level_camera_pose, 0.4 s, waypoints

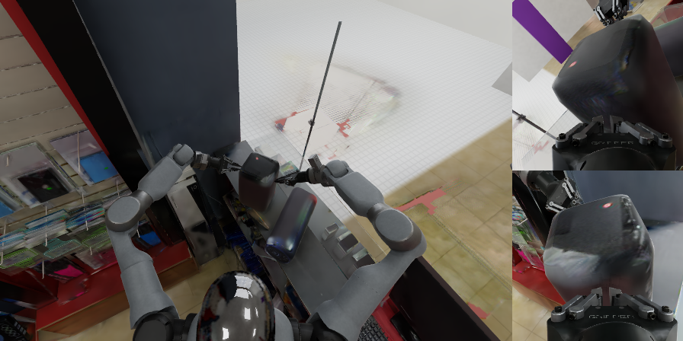R 114 909 694, -74 60 31, 51 19 84, 11. L -59 908 767, 85 48 20, -13 57 -81, 12. Camera 1143, 1 77 64, 100 -2 0
R528727423426560531551519584011 L485727442585548520487557419012

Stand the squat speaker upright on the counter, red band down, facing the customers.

R525726421422553533549519585012 L492726443588545515482561422012
